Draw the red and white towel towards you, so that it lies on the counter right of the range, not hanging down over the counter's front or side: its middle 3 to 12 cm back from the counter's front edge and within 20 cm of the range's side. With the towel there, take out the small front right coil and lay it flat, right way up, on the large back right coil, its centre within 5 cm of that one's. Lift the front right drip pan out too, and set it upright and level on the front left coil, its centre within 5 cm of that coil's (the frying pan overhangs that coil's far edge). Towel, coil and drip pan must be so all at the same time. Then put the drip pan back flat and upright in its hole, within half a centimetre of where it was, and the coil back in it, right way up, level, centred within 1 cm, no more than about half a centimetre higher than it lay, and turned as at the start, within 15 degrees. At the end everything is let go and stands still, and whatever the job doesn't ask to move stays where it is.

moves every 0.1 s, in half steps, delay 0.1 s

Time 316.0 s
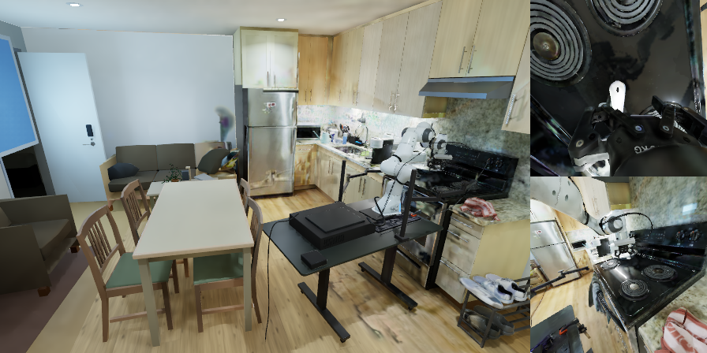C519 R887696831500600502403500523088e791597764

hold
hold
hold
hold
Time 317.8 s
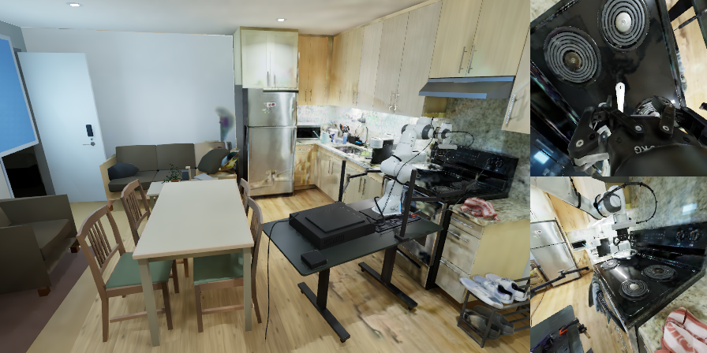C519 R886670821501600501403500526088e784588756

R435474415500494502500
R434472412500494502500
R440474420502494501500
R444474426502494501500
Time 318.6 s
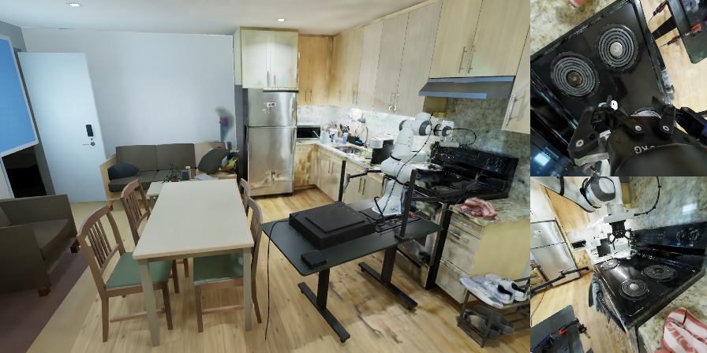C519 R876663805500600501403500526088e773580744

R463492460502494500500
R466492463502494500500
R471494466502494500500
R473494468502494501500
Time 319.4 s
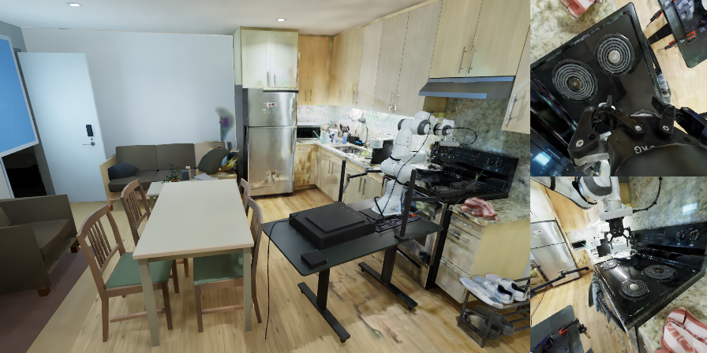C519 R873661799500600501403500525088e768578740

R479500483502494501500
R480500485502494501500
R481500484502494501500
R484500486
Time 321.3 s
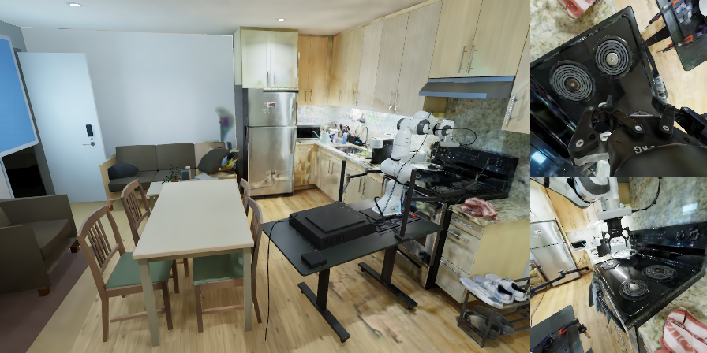C519 R870661797499600502403499523088e765577738

hold
hold
hold
hold
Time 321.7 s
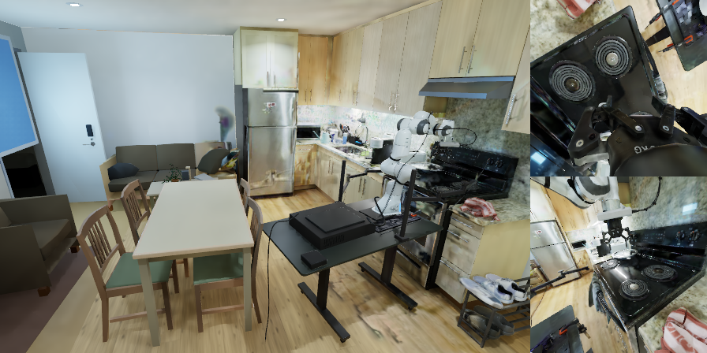C519 R870661797499600502403499523088e765577738

hold
hold
hold
hold
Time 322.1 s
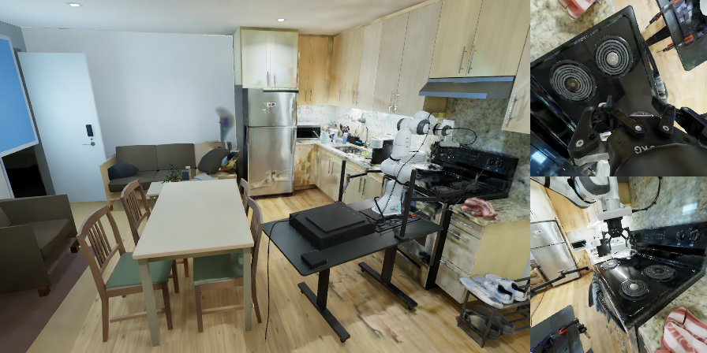C519 R870661797500600502403499523088e765577738

hold
hold
hold
hold
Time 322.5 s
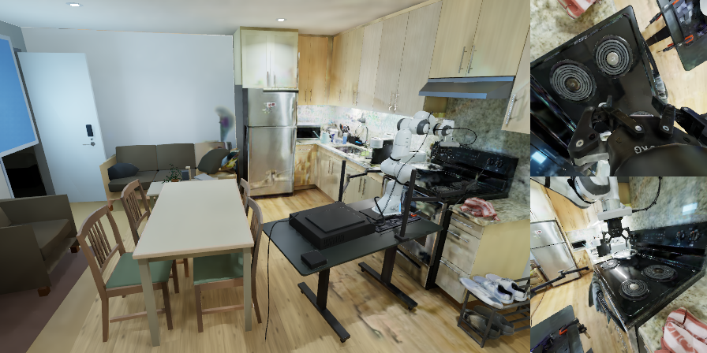C519 R870661797500600502403499523088e765577738

done
